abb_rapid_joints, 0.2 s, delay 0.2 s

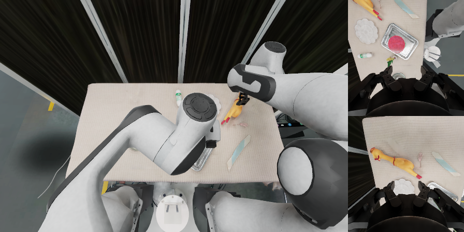R joints -13 6 7 -128 -1 134 40, 532 -312 178, -1 0 -100, -100 1 1, 72. L joints -16 -36 -31 -149 -18 116 10, 249 -31 288, 2 2 -100, -100 -3 -2, 85. Camera 103 6 882, 40 2 -92, 5 -100 0
T_ROB_R: MoveAbsJ [-13.3,6.4,6.6,-128.3,-1.4,134.4,40.1], vmax, fine, tool0;
T_ROB_R: g_MoveTo 71.9;
T_ROB_L: MoveAbsJ [-15.7,-35.8,-31.1,-148.6,-17.5,116.1,9.7], vmax, fine, tool0;
T_ROB_L: g_MoveTo 85.0;

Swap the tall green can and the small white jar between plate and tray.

T_ROB_R: g_MoveTo 72.4;
T_ROB_L: MoveAbsJ [-17.6,-38.7,-29.3,-150.2,-19.4,114.0,11.8], vmax, fine, tool0;
T_ROB_L: g_MoveTo 84.9;
